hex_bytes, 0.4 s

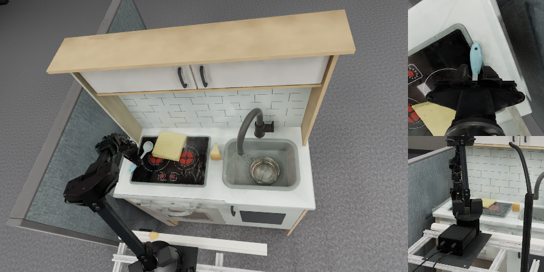R -393 739 359, -2 100 -1, -83 -1 56, 29. Camera 828, -16 85 50, 98 19 0

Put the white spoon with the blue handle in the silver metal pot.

8017FB838808802802FFF
